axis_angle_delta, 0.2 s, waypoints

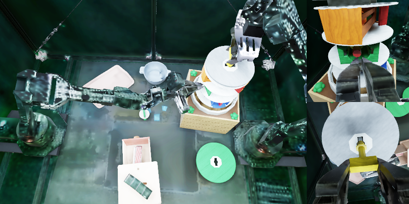R 157 -244 423, 0 -2 -100, -100 8 0, 42. L 129 -177 271, 32 -95 -1, -95 -32 -2, 0. Camera -232 -27 927, 41 2 -91, 5 -100 1

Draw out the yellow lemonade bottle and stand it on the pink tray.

right position: -0.2 0.2 -0.1; rotation: 0.24 0.36 0.90 1.0; gripper: 0.0
left position: -0.1 0.0 0.2; rotation: -0.79 0.60 0.06 0.4
